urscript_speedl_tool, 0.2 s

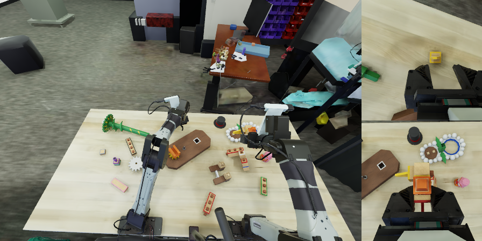R 335 604 384, 2 77 64, 100 0 -3, 31. L -12 804 634, -11 86 51, 96 -4 27, 57. Camera 865, 2 78 63, 100 -2 0

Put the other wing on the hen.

speedl(in_tool([0.000, 0.000, 0.000, 0.00, 0.00, 0.00]), a=5) # right
rq_move(255) # right
speedl(in_tool([0.000, 0.000, 0.000, 0.00, 0.01, 0.00]), a=5) # left
rq_move(97) # left
